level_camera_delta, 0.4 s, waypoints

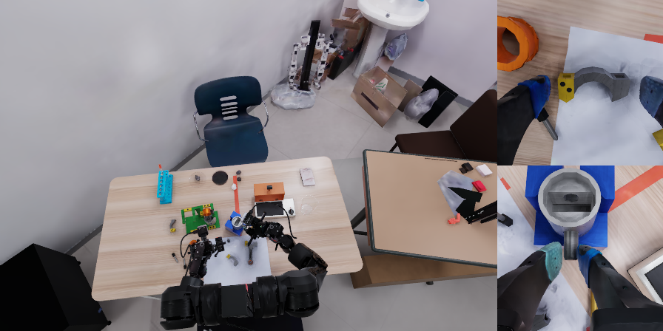R -42 1190 358, -61 72 32, 47 1 88, 12. L -212 1238 276, -6 97 24, 96 0 26, 75. Camera 1251, -2 87 50, 100 2 0

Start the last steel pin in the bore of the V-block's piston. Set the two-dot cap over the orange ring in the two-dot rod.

R500500500500500500488 L500499503501500500501
